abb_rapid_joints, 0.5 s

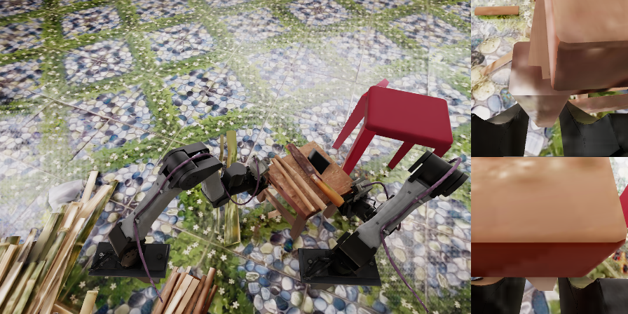R joints -48 130 21 47 -70 -59, 260 -381 179, 81 50 -31, 51 -86 -3, 30. L joints -50 145 58 66 8 2, 323 -104 174, 49 -80 -35, -85 -53 2, 30. Camera -198 -22 1093, 57 3 -82, 4 -100 -1
T_ROB_R: MoveAbsJ [-48.4,130.4,20.8,47.2,-69.5,-58.6], vmax, fine, tool0;
T_ROB_R: g_MoveTo 30.3;
T_ROB_L: MoveAbsJ [-49.7,144.7,58.2,65.8,8.0,2.0], vmax, fine, tool0;
T_ROB_L: g_MoveTo 30.0;

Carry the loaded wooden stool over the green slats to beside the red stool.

T_ROB_R: MoveAbsJ [-48.6,128.3,20.0,47.5,-78.5,-59.5], vmax, fine, tool0;
T_ROB_R: g_MoveTo 0.0;
T_ROB_L: MoveAbsJ [-50.3,143.2,60.0,66.8,8.7,2.6], vmax, fine, tool0;
T_ROB_L: g_MoveTo 0.0;
